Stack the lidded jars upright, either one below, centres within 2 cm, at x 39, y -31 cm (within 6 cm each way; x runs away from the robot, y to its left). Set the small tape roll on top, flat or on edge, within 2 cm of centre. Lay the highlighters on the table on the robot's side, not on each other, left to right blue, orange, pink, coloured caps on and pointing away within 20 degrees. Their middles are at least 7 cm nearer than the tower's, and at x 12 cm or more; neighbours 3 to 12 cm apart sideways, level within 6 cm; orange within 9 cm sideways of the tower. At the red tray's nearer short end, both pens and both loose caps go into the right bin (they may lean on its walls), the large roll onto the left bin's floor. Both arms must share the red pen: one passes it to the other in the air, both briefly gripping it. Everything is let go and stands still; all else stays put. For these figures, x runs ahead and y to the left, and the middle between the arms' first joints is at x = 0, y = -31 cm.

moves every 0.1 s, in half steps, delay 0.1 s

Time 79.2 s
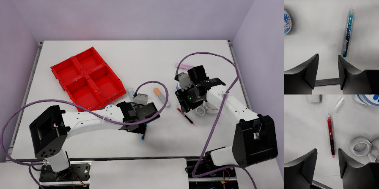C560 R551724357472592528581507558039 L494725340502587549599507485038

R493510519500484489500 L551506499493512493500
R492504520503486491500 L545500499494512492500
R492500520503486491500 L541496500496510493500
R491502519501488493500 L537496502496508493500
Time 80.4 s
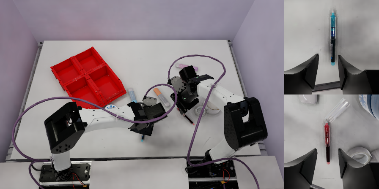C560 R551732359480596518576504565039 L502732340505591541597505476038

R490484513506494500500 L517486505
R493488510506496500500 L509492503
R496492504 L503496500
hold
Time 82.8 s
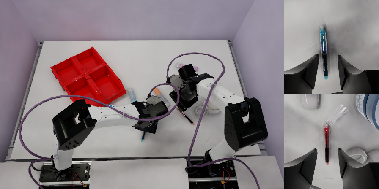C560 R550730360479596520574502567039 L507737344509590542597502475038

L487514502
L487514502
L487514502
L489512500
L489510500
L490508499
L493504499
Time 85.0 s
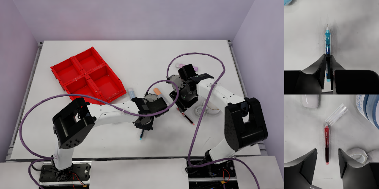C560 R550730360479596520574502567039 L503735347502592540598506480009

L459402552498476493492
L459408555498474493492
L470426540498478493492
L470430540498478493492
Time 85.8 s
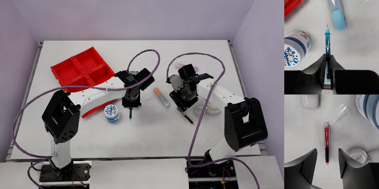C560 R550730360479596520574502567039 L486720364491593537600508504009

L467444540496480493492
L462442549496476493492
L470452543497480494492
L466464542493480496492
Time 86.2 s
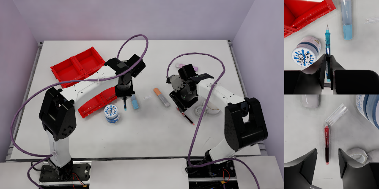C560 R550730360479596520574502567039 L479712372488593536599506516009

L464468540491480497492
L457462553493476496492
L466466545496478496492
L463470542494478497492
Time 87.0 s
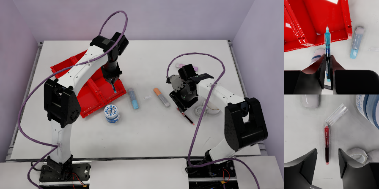C560 R550730360479596520574502567039 L464707388480594528593509536009

L463502539493478496492
L462510549493476496492
L470508540496478496492
R499514499497500500500 L482530524497482494492
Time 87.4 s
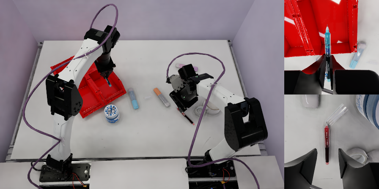C560 R550730360479596520574502567039 L454709397476594523587510548009

R496526496496502499500 L497550506498484496492
R494536494496504499500 L504568504500484494492
R494538494494504497500 L510548513504488493492
R497546494494506497500 L515540525513490490492
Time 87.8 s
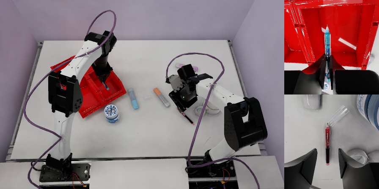C560 R549730361479596520574502568039 L450720396472595513583517553009

R501548493494508497500 L516538529515494490492
R501550493494508497500 L516550521511494491492
R501546493494506497500 L516536521513496493492
R501538496494506497500 L519514526514496491492
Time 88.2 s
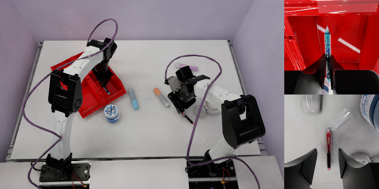C560 R548734361479596520575502567039 L449730396472595513582517554009

R503536494496504499500 L518510525514496491492
R503534494496504499500 L517508522511496491492
R504534493496504499500 L515512517510498493492
R504534490494504497500 L516508515508498494492
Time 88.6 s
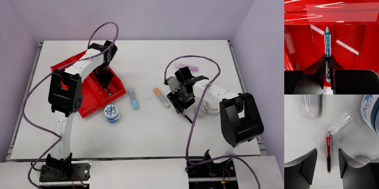C560 R547735361479596520575502566039 L450733397473595515582514555009

R504534490494504497500 L514510514508498494492
R505532489494504497500 L516502515507498493492
R503526494496504499500 L514498514506498494492
R501522499 L514494514506498494492
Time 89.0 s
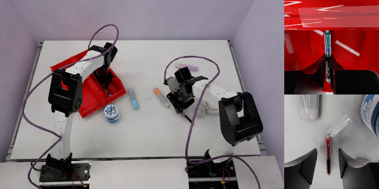C560 R547736362479596520575502566039 L450736397473595516582514555009

R501520501499504499500 L513492512506498494492
R501520501 L513492512506498494492
R501518501 L514492511506498494492
R501518501 L513494510506498494492
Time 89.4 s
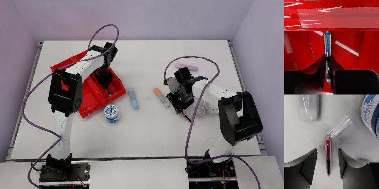C560 R547737362479596521575502566039 L450736398474595517582513555009

R501518499 L512494508504498496492
R503518497 L510494507
R503518497 L507494504
R503514494 L507494504
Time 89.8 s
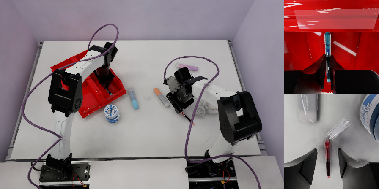C560 R547737363479595521576502565039 L451736398475595517582511557009

R504510493 L504494504
R503506494 L504494504
R501502496 L501496501
hold
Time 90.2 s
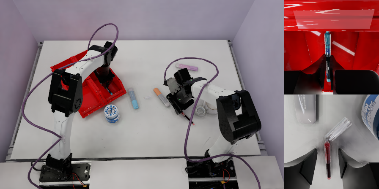C560 R547739362480596520576502565039 L451735399476595518582510557009

hold
hold
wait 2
R500498500500498500462
R500498500500498500462
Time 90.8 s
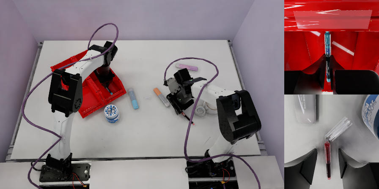C560 R547739362480596520576502565032 L451735399476595518582510557009

R500498500500498500476
R500500500500500500492
R500500500500498500492
R500500500500498500492
L499500499500500500514
L499500499500500500514
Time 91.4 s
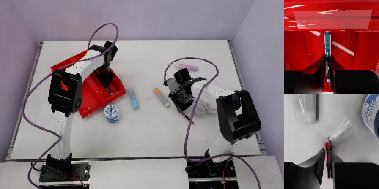C560 R547739362480596520576502565009 L451735399476595518582510557009

L499500499500500500512
hold
hold
hold
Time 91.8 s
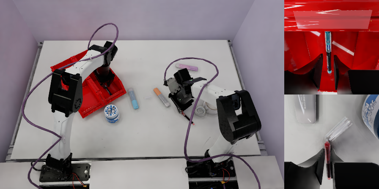C560 R547739362480596520576502565009 L451735399476595518582510557022

hold
R499476504
R497454509
R485426516496504507492
R472402526495506517492
R472412523493508519492
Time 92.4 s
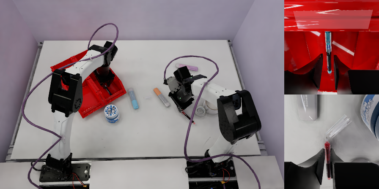C560 R547735363480596519576503565009 L451735399476595518582510557022

R461424518486512526492 L502486504
R451438514479516530492 L503474506
R451450517477516530492 L503468508
R438448527474520536492 L503442508
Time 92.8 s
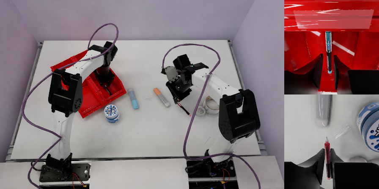C560 R540724368470594517575513565009 L452735399476595518582510557022

R429444528470522540492 L500422503
R419438533470524543492 L514424486507502498500
R414436534470524546492 L528434468513504495500
R431448523474520539492 L527450460513504495500
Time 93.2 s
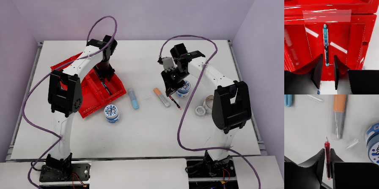C560 R529717374456589510576531558009 L452727401477595521582507557022

R431450520474520539492 L544448457524504492522
R427448521473520540492 L556444468535504489522
R433448524475518537492 L550452476535502489516
R426444531475518537492 L555442483542500488500
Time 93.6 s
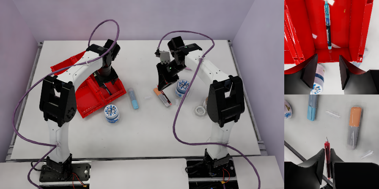C560 R519712378443582506573548548009 L458720391480594528585501553043

R423444531474518539492 L556438490546500486500
R427446530475516537492 L548450488542498488500
R421446527475516540492 L555444486545500488500
R416444527474516542492 L558438489549498486500
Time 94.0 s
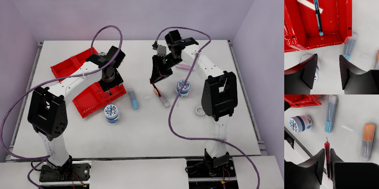C560 R510707384432573504569562538009 L466712385487589544586488549043

R421444527480514539492 L549446492542498488500
R416444533481514540492 L553440487544498486500
R413444536481514543492 L555436489548496485500
R422446533484512540492 L548448490542496488500
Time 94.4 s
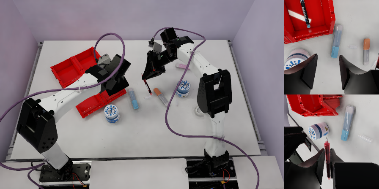C560 R500704387423563502561574526009 L474705379494580560587475542043

R427454530487510537492 L555442489544498486500
R438460524489508531492 L554438496545496485500
R448462522492506528492 L549444497542494485500
R462468516495504523492 L546460516538494486500
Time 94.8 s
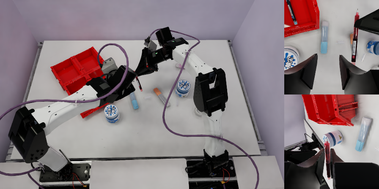C560 R492701390416555502554582518009 L481699375500570572587465535043

R476474510498502517492 L536472537532494487500
R485478507499502513492 L528486549527492489500
R489482503499500510492 L522492543521494492500
R492486500497500509492 L518500542514496497500
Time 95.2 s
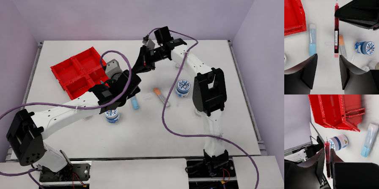C560 R488699392413550504549585517009 L487695374504559580585455529043

R493486499497498509492 L512510537510496501500
R493488499497498506492 L506516537507496501500
R496492499 L501516537506496503500
R497496500 L499516538506496503500
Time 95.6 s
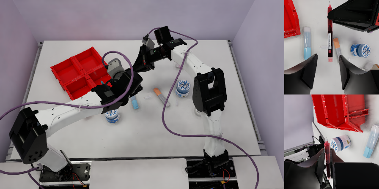C560 R488698392412547503547587516009 L490694377506556583584452526043

L499516538504496501500
L502516530
L502514524
L502510518
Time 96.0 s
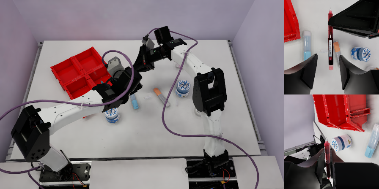C560 R487698392412547502546587515009 L489695380505555584583452527043

L503510517
R499494501 L502512516
R500494503 L502512516
R500496500 L500510514
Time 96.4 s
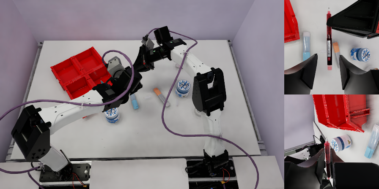C560 R487698392411546502546587515009 L490695381505554584583451527043

L502506510
L502502504
hold
hold
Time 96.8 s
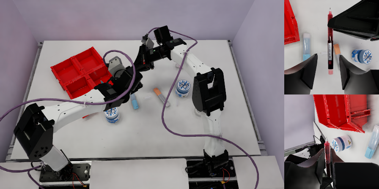C560 R487697392411546503546587516009 L490697383504554584583452527043

hold
hold
hold
L499498499500500500460
L499498499500500500460
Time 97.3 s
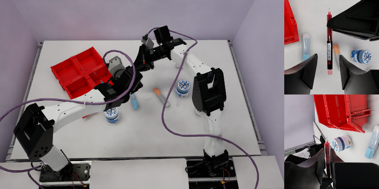C560 R487697392411546502546587516009 L490697383504554584583452527037

L499498499500500500470
L496500499500498503492
L496500499500498503492
L496500499500498503492
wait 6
L497500500
L497500500
hold
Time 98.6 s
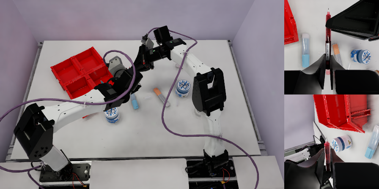C560 R487698392411546502546587516009 L490697383504554584583451527009

hold
hold
hold
hold
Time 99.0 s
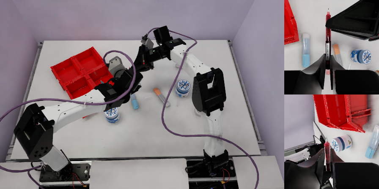C560 R487698392411546502546587516009 L490697382504554584583452527009

hold
R503500503
R503500503501500501522
R503500503501500501522
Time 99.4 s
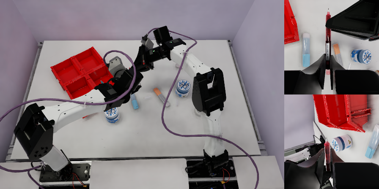C560 R487698391412547502546587515010 L490697382504554584583452527009

R501500501501500501520
R500496503 L510494501500504494492
R499492501 L514492503500506492492
R499492504 L516492501500506492492
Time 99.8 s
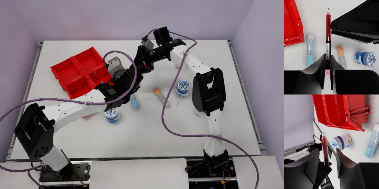C560 R487699391412547502547587515030 L488698382499554584584455529009

R497492503 L516492501500506492492
R521482504 L514492503501506493492
R545472507 L511492503501504493492
R566480500510496487522 L507480481503502494492
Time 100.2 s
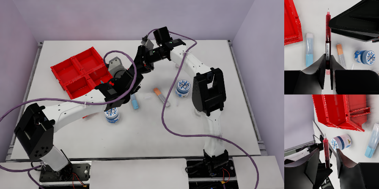C560 R487699391412547502547587514030 L489698382502555584584454528009

R580484491518494476522 L502470460
R573490476526490467516 L474462472494494500492
R566500466529488464500 L443454487487488505492
R554508466526488467500 L429456504483484509492
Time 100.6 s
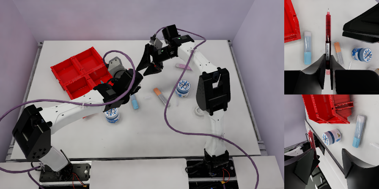C560 R498699392417556504555581518052 L489695380503555584584453528009

R552526466522488466500 L416478519479482510492
R549542469518490464500 L409502523473482513492
R547550471518490461500 L407520525469484515492
R545548474518490461500 L414540529466486518492
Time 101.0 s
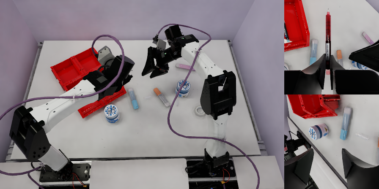C560 R506701387426567507565570529052 L478687387495559580581455538009

R540540475520490461500 L421558527465488519492
R538536475522488463500 L427570524465490519492
R538538475522488463500 L440584517464488518492
R539540479523488464500 L451590511468488516492
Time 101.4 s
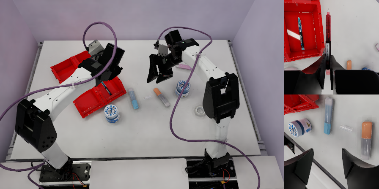C560 R512708383438578510575556535052 L466693394484568571579465550009

R539540485523490464500 L461594507469488515492
R537540491525490465500 L472600495473490513492
R534540496528490465500 L479600488479490510492
R532538498526488467500 L485600483485492507492
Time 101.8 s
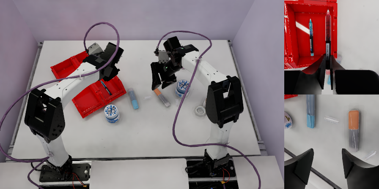C560 R518714379449585513581542541052 L461705398477575562578476558009

R523526502522490474500 L487580482487492505492
R521524507521490475500 L490580485490494504492
R519526507521492475500 L493570490494494503492
R520528502521492475500 L491572489496496502492
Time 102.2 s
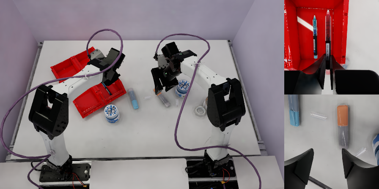C560 R523719378461590518584527547052 L460716397474578558578481560009

R516526501518492478500 L491568489496496502492
R513518507518492481500 L491560489497496503492
R510514510518494484500 L493550490497496503492
R507514510515494484500 L491546489497494503492
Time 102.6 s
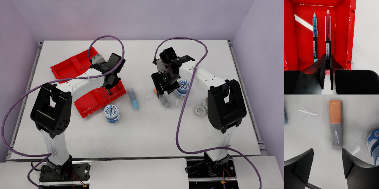C560 R526724376470593522585516550052 L460723397475578558578481560009

R506514508514494486500 L490544487494494503492
R504514510514494486500 L488546483494496503492
R504518507514494486500 L488546483493496504492
R506516506511494486500 L488544480493496504492
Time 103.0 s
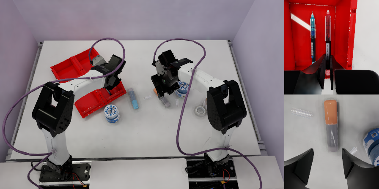C560 R527726376474593525585510552052 L460726398475577558577480560009

R502510507511494488500 L488538483493496504492
R500502508510496493500 L487532482493496504492
R499500507508496494500 L487530479493496504492
R499500504507496496500 L487528479493496504492
